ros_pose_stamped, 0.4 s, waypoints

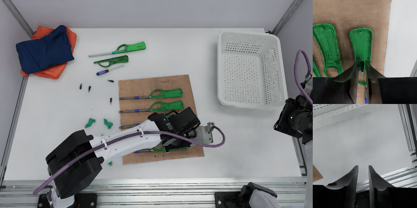R 226 -400 185, 45 -20 -87, -40 -92 1, 20. L 201 -65 41, 1 -38 -92, -100 -5 1, 6. Camera 10 10 870, 39 -2 -92, -1 -100 1
right_pose: {position: {x: 0.2259, y: -0.3997, z: 0.1846}, orientation: {x: 0.947, y: -0.195, z: 0.248, w: 0.054}}
right_gripper: {position: 0.0196}
left_pose: {position: {x: 0.2006, y: -0.0652, z: 0.0411}, orientation: {x: 0.712, y: -0.674, z: 0.139, w: 0.137}}
left_gripper: {position: 0.0056}

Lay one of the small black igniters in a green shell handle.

right_pose: {position: {x: 0.2260, y: -0.3998, z: 0.1844}, orientation: {x: 0.947, y: -0.194, z: 0.250, w: 0.051}}
right_gripper: {position: 0.0184}
left_pose: {position: {x: 0.2002, y: -0.0667, z: 0.0398}, orientation: {x: 0.712, y: -0.674, z: 0.142, w: 0.137}}
left_gripper: {position: 0.0000}
